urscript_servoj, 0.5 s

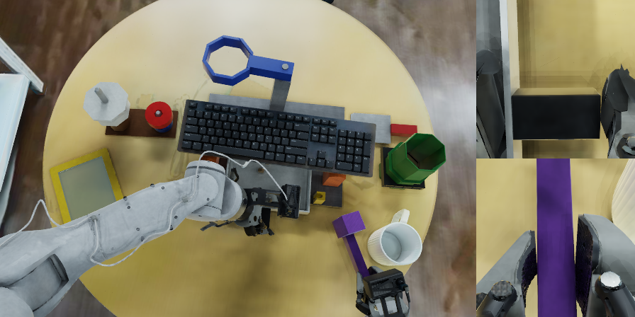R joints -116 -14 59 -123 -38 24 -8, 284 -245 59, 75 34 -57, 41 -91 0, 22. L joints 41 -67 -20 -81 52 -34 -41, 378 -27 35, 3 -57 -82, -100 -4 -1, 53. Camera 221 22 918, 31 5 -95, 16 -99 0
servoj([-2.0230, -0.2491, 1.0289, -2.1401, -0.6672, 0.4275, -0.1419]) # right
rq_move(209) # right
servoj([0.7153, -1.1757, -0.3422, -1.4072, 0.9066, -0.5904, -0.7102]) # left
rq_move(143) # left

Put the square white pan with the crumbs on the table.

rq_move(255) # right
servoj([0.8223, -1.0495, -0.3273, -1.7507, 0.8959, -0.4239, -0.8276]) # left
rq_move(231) # left
